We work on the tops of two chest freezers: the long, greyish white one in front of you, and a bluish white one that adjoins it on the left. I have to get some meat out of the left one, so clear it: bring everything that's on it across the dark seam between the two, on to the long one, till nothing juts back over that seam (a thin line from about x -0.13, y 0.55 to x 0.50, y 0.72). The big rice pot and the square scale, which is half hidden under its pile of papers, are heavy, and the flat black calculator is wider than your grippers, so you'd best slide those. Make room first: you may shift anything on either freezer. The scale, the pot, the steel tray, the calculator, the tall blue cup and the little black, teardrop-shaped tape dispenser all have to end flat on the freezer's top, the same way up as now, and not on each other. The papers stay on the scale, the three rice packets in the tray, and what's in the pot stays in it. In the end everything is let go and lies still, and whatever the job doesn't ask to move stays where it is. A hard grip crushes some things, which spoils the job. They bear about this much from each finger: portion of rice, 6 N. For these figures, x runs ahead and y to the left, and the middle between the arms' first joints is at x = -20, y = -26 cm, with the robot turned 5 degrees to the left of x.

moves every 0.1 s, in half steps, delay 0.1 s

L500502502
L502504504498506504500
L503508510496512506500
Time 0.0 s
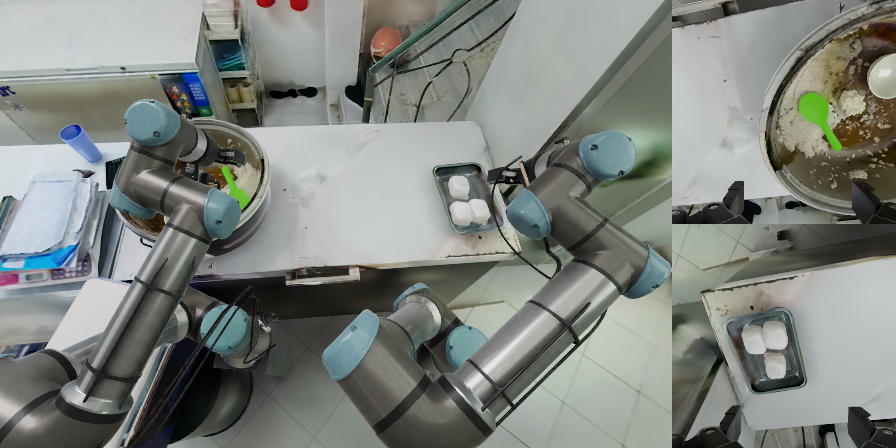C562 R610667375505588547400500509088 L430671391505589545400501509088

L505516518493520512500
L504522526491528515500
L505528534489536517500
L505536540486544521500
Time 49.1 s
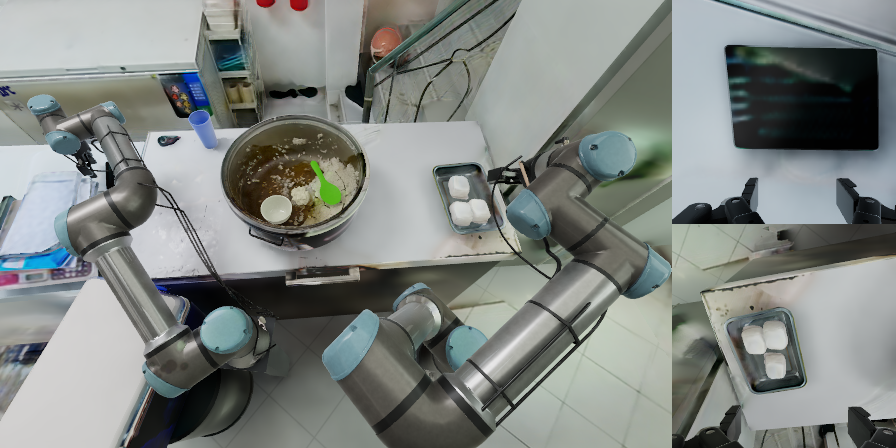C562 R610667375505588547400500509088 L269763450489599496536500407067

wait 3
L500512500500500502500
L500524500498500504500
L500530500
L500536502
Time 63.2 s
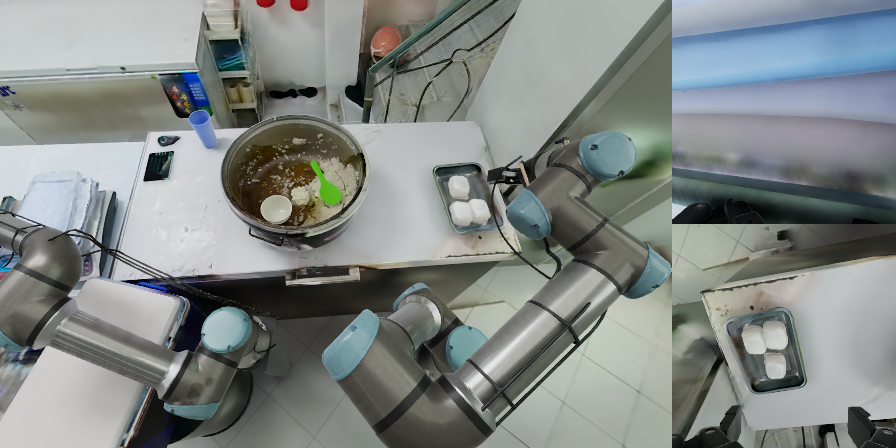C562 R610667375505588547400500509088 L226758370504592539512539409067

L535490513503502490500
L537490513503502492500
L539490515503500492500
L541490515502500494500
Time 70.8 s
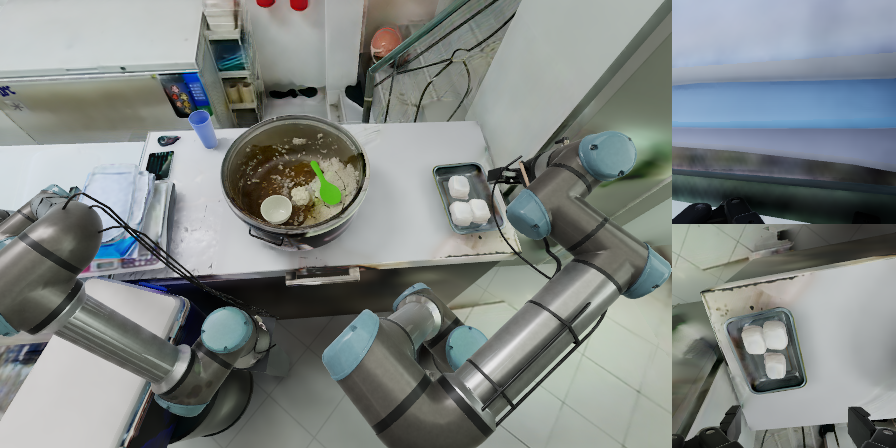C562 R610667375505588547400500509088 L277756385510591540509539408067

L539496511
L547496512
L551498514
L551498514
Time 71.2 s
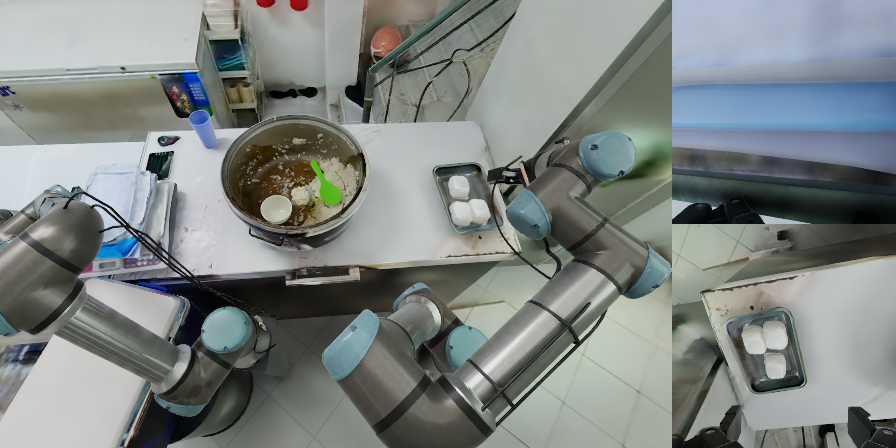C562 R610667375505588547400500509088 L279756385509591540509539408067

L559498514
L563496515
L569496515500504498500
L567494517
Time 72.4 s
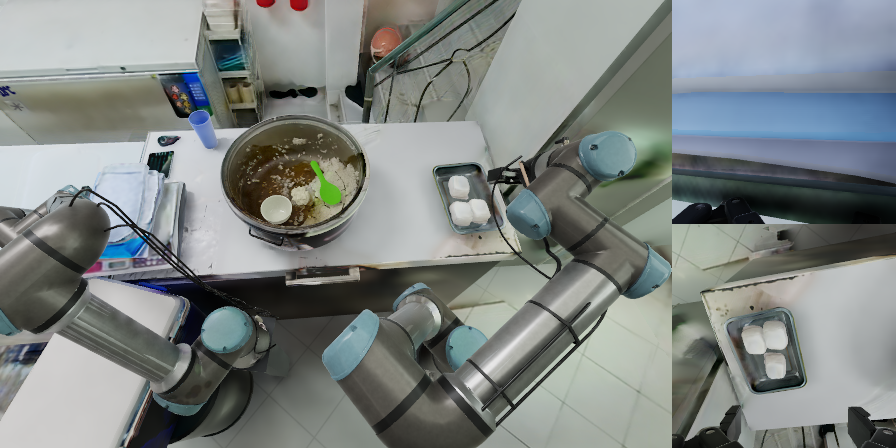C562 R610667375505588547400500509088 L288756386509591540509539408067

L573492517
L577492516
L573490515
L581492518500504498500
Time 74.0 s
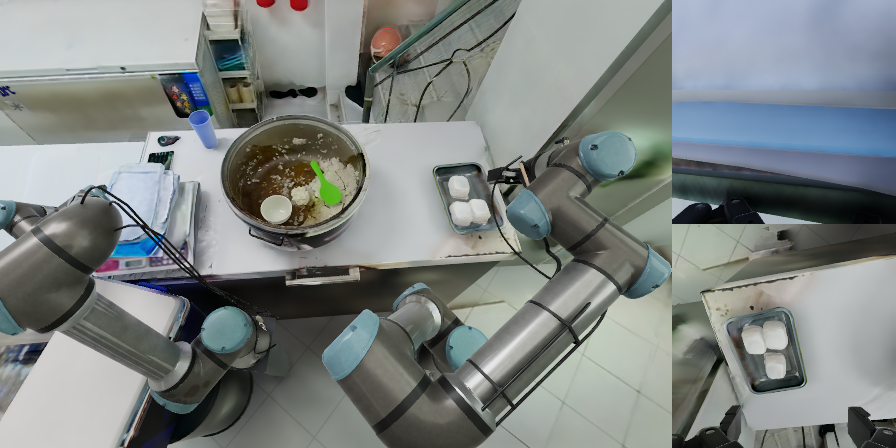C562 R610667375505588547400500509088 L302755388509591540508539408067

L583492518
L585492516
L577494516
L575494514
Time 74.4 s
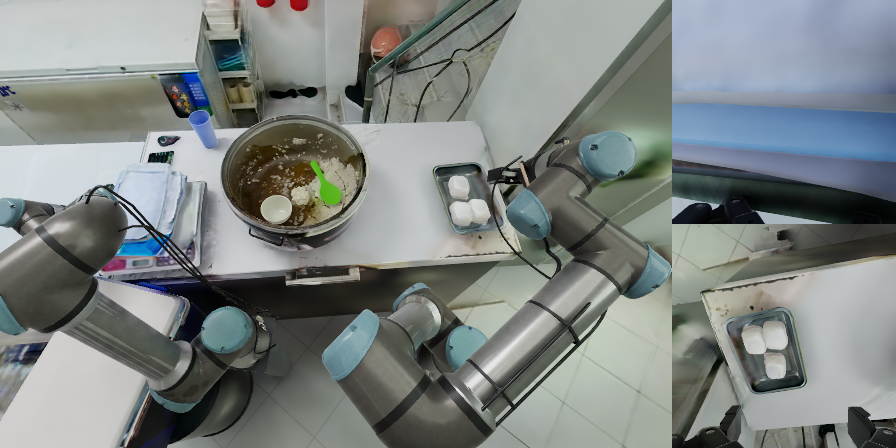C562 R610667375505588547400500509088 L305755389510591540507539408067

L583494516
L579492516
L569496513
L577496516
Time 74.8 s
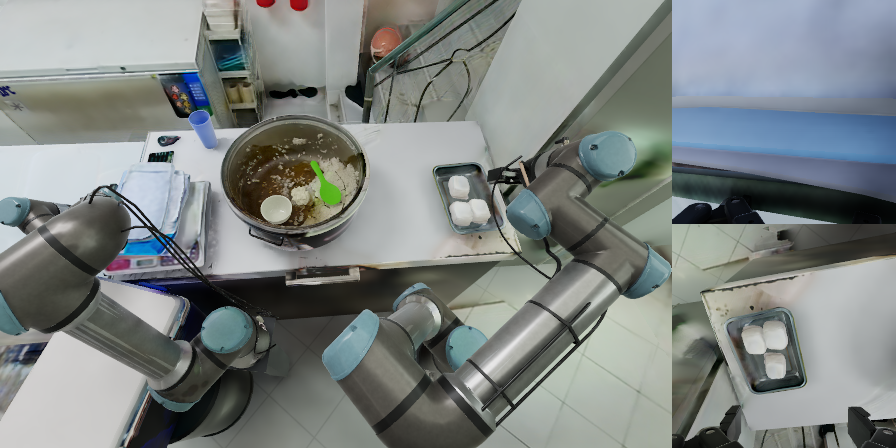C562 R610667375505588547400500509088 L312754390510591540507539408067

L569498515
L555498512
L557498512
L549498512
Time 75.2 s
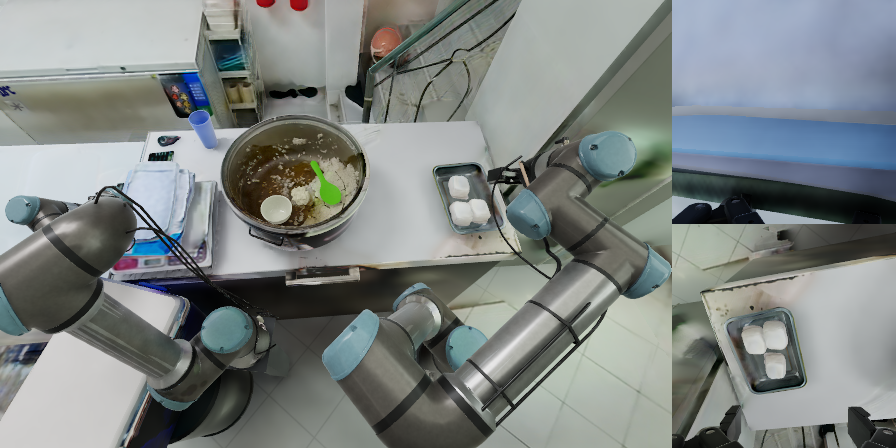C562 R610667375505588547400500509088 L315754391510591540507539408067

L547496510
L510468507
L466438499
L442398498
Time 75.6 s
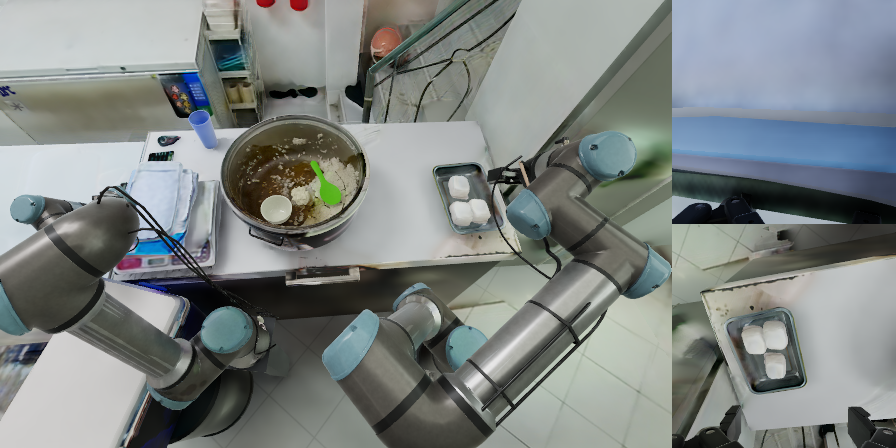C562 R610667375505588547400500509088 L318754392511591540507539408067

L418360496
L412336494
L432370495
L434366493
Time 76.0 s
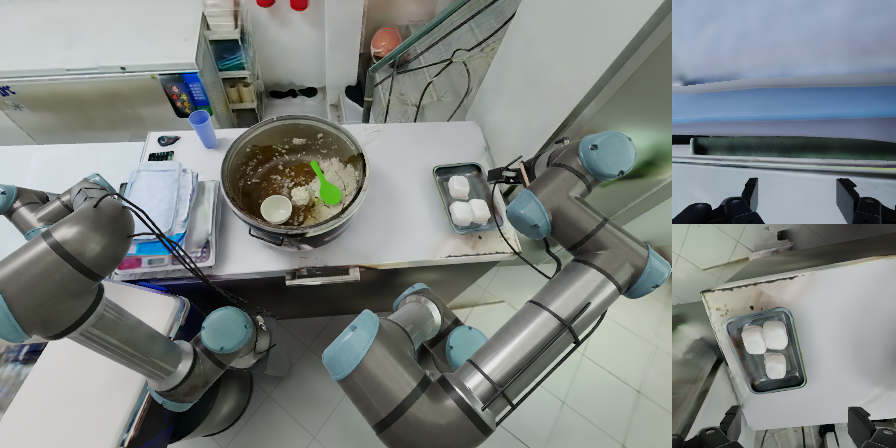C562 R610667375505588547400500509088 L308738391512591539506539408067

L456402495
L470430496
L484456497
L492476497
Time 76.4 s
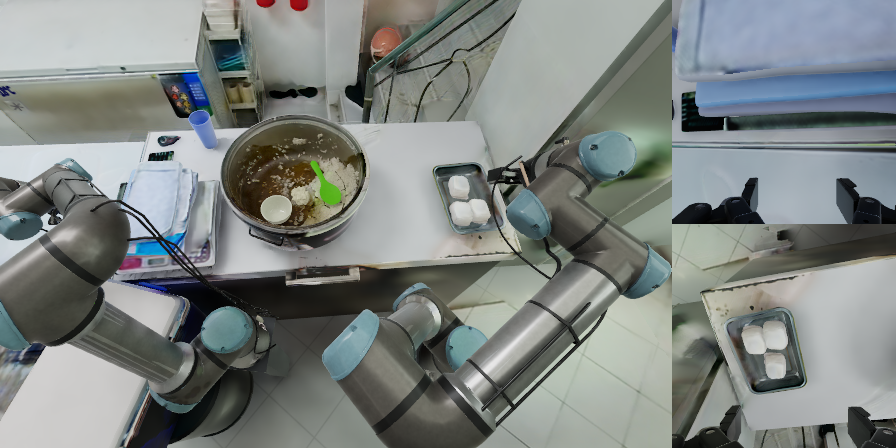C562 R610667375505588547400500509088 L303728391512591539506539408067

L500500500
L500500500
L502504500
L502504500
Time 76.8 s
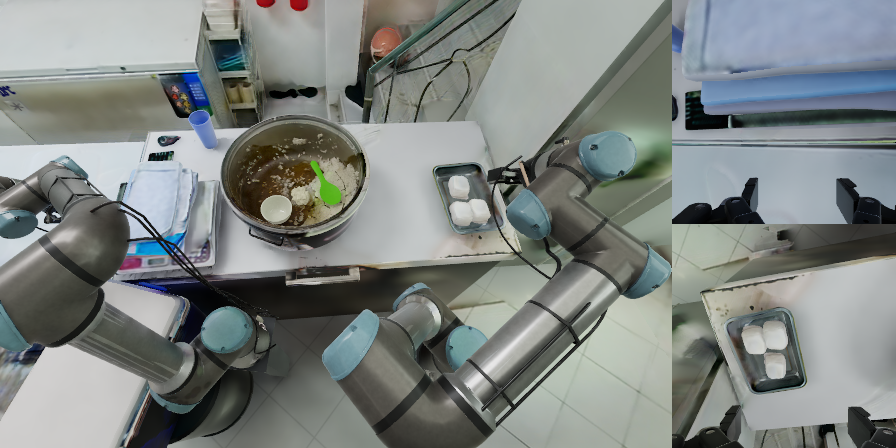C562 R610667375505588547400500509088 L302726391511591540506539408067

L502504500
L502504500
L502504500
L502504500
L502504500
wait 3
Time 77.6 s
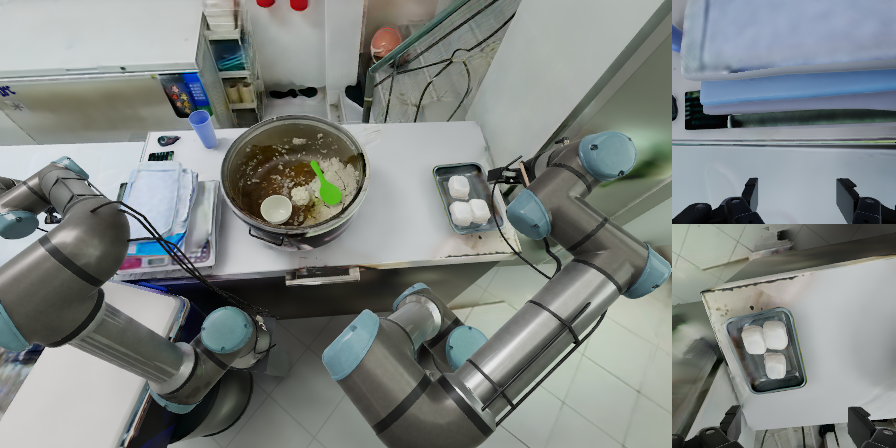C562 R610667375505588547400500509088 L303727391511591540506539408067

hold
hold
hold
hold
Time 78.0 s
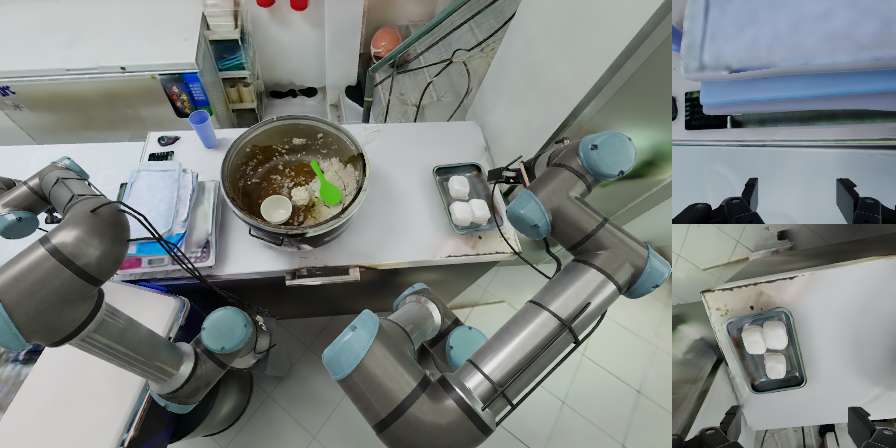C562 R610667375505588547400500509088 L303727391511591540506539408067

hold
hold
hold
hold
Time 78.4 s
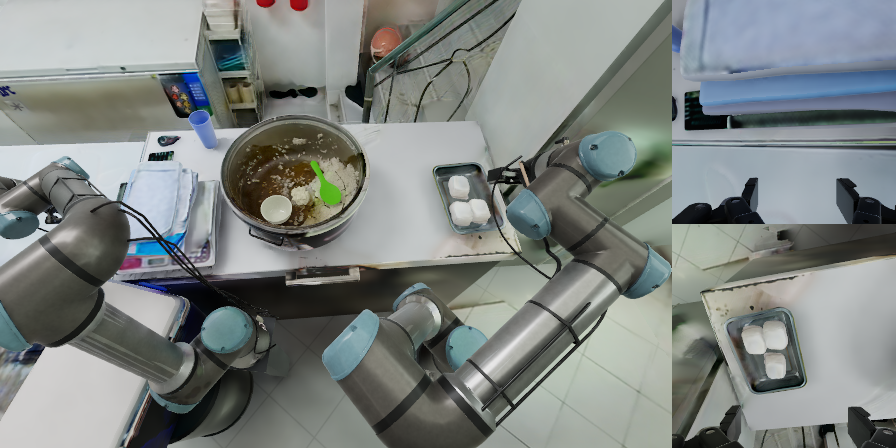C562 R610667375505588547400500509088 L303727391512591540506539408067

hold
hold
hold
hold
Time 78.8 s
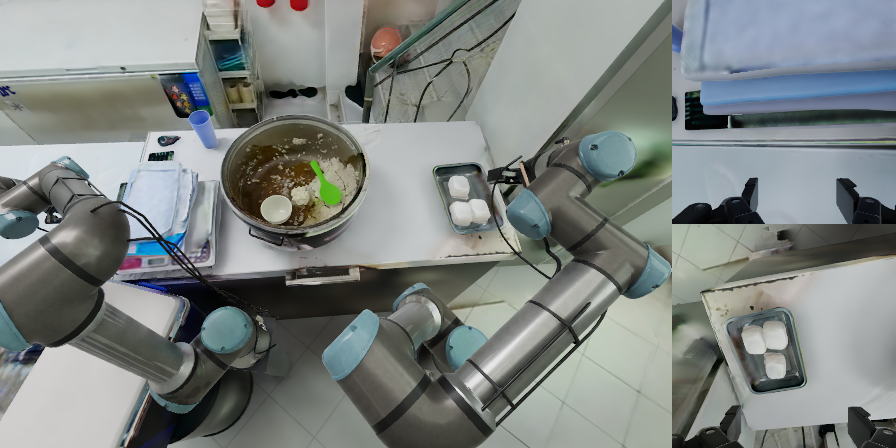C562 R610667375505588547400500509088 L303727391511591540506539408067

done
